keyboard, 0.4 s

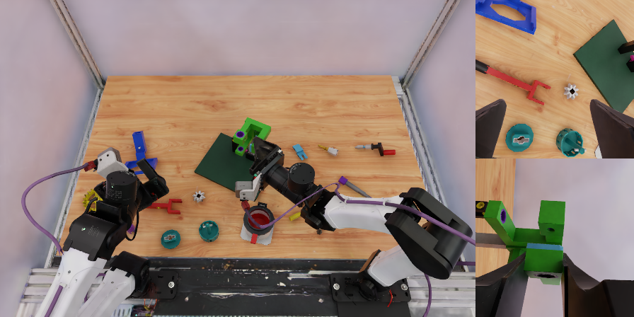R 34 746 490, -72 8 69, -5 -100 6, 33. L -247 765 380, -7 57 82, 87 -37 33, 88. Camera 954, -2 86 52, 100 2 0

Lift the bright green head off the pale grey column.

R> a1 r1 w2 x15
